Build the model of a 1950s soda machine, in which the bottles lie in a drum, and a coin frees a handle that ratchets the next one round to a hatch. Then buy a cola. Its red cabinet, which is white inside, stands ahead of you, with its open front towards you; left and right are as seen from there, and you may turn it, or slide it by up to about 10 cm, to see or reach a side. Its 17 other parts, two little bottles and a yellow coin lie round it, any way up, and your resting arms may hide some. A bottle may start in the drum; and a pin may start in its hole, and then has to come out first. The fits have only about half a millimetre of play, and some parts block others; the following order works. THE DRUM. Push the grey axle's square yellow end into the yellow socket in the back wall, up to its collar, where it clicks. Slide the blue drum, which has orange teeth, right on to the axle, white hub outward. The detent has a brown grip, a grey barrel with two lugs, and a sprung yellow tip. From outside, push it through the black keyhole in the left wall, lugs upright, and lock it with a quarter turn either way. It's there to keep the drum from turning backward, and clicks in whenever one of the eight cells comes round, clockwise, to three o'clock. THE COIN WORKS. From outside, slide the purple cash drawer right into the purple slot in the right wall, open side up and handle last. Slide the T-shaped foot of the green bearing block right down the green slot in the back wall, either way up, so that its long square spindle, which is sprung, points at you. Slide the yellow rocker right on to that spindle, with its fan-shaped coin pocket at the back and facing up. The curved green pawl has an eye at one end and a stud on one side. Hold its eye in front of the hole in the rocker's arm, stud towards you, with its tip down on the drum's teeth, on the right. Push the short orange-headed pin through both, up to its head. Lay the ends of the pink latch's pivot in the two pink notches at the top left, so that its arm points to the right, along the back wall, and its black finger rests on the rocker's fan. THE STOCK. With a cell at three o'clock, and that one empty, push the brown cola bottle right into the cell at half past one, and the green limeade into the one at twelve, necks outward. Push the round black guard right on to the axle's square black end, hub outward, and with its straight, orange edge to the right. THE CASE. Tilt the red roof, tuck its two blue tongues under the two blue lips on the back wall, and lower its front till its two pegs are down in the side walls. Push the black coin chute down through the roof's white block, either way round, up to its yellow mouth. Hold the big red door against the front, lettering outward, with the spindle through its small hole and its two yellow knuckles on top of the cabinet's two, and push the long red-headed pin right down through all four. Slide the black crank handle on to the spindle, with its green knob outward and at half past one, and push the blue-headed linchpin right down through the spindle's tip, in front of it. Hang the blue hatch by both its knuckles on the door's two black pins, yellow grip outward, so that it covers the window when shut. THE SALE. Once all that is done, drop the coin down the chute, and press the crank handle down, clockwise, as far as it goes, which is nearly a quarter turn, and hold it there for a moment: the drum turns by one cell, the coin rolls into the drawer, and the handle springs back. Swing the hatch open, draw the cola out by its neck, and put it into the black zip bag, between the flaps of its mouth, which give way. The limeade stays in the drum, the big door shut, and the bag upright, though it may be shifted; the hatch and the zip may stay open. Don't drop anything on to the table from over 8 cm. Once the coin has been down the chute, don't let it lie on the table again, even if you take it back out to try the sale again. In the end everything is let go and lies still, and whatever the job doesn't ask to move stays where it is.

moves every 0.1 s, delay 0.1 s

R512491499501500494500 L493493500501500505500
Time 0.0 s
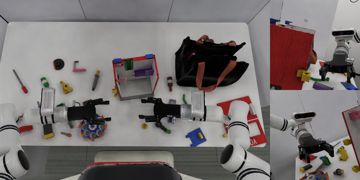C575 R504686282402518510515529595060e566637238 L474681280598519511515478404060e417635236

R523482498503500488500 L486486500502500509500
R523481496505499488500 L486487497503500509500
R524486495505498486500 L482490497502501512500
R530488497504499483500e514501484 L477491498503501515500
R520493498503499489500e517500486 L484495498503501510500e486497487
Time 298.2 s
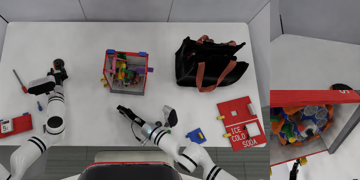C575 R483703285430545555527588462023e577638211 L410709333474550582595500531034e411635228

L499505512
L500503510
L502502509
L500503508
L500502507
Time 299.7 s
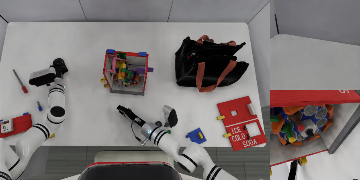C575 R483703285430545555527588462023e577638211 L409712341474550582595500530019e415633238

L500500500500500501481
hold
hold
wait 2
L500494500
L500489500
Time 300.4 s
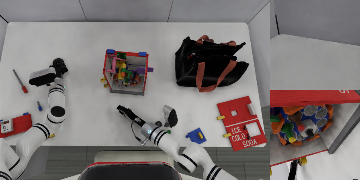C575 R483703285430545555527588462023e577638211 L409712341474550583595500530019e414633237

L496488485500503499490
L491489470499506499490
L487496473499504500490
L487499473499504501490
L496498468499509501490
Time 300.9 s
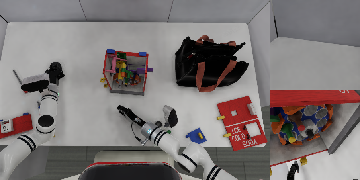C575 R483703285430545555527588462023e577638211 L409707333481550584597499522019e404631228

L493499462499510501490
L489500473500506502490
L493501473500507501490
L497499468500509500490
L493501467499509502490
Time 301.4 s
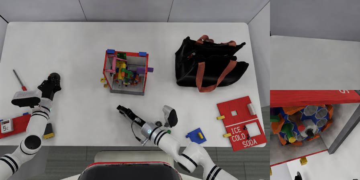C575 R483703285430545555527588462023e577638211 L408706319494550586600498508019e396626216

L493502470499508503490
L496502474500508502490
L496502477500507502490
L495501482501506502490
L496501485501504501490
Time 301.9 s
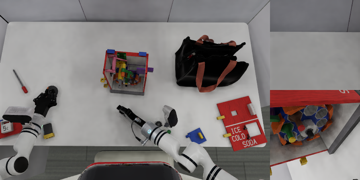C575 R483703285430545555527588462023e577638211 L407707305505551586600499495019e390620210

L497501491500503502490
L498502495
L499505495500501500490
L500506495
L501504497500502500490
